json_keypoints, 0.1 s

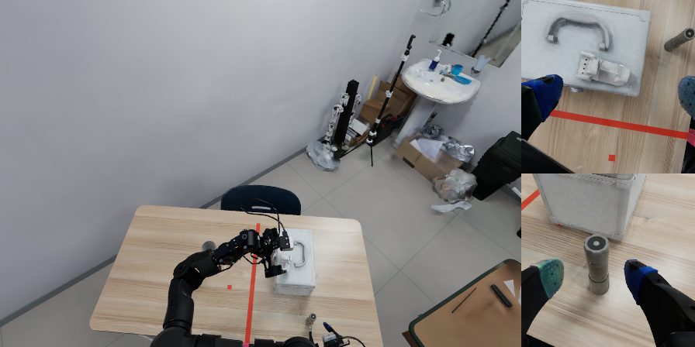R 148 -264 117, 89 31 -34, 33 -94 0, 50. L 325 -117 308, 9 -59 -80, -99 -15 -1, 94. Camera -47 -59 1242, 63 4 -78, 7 -100 1
{"right": {"points": [41.3, -301.5, 158.1, 136.1, -231.3, 116.7, 159.2, -297.2, 117.0]}, "left": {"points": [313.8, -45.4, 404.0, 268.3, -125.0, 307.8, 381.4, -108.4, 308.5]}}

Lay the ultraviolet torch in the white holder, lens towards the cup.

{"right": {"points": [48.5, -299.6, 146.5, 143.3, -229.3, 105.1, 166.5, -295.4, 105.3]}, "left": {"points": [313.9, -45.5, 404.1, 267.9, -125.1, 307.8, 381.8, -108.4, 308.4]}}
